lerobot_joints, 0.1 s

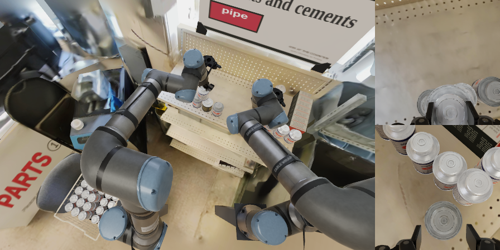R joints -72 -97 -115 -57 70 87, 533 -370 133, 12 -32 -94, -94 -35 0, 59. L joints -107 -115 -83 -53 84 18, 658 -62 201, 27 -20 -94, -59 -81 0, 41. Camera 87 -2 979, 40 3 -91, 2 -100 -2
{"right_j1.pos": -72.2, "right_j2.pos": -96.6, "right_j3.pos": -114.9, "right_j4.pos": -57.3, "right_j5.pos": 70.3, "right_j6.pos": 87.0, "right_grip.pos": 67, "left_j1.pos": -106.8, "left_j2.pos": -115.4, "left_j3.pos": -83.2, "left_j4.pos": -52.8, "left_j5.pos": 83.7, "left_j6.pos": 18.2, "left_grip.pos": 47}

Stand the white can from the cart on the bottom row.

{"right_j1.pos": -71.0, "right_j2.pos": -96.1, "right_j3.pos": -116.4, "right_j4.pos": -55.7, "right_j5.pos": 68.0, "right_j6.pos": 86.1, "right_grip.pos": 67, "left_j1.pos": -106.9, "left_j2.pos": -115.4, "left_j3.pos": -83.5, "left_j4.pos": -52.5, "left_j5.pos": 83.6, "left_j6.pos": 18.2, "left_grip.pos": 1}
